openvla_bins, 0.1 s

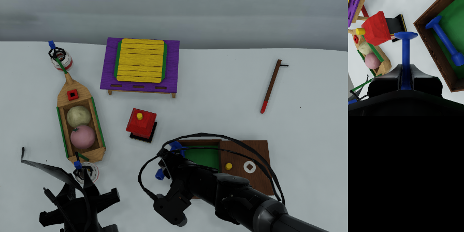R -18 112 689, -52 -11 85, 60 66 45, 11. L -192 127 616, -27 -60 75, 95 -30 10, 25. Camera 791, 0 -36 -93

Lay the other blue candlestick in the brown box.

133 128 129 132 137 119 0 128 128 128 128 128 128 67
